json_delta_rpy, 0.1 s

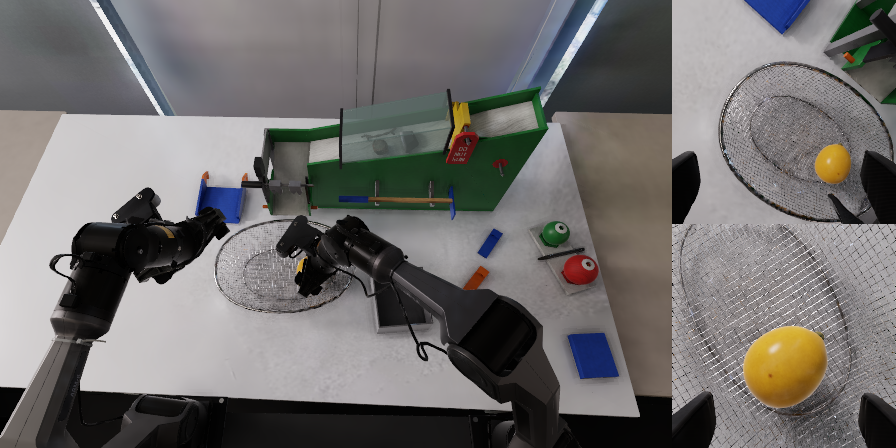R 300 79 99, 15 29 -94, 89 -45 0, 82. L 270 268 252, 42 -6 -91, 56 -77 31, 95. Camera 3 0 875, 46 5 -89, 6 -100 -2

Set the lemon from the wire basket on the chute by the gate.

{"right": {"position": {"x": 1.3, "y": 2.0, "z": -5.8}}}
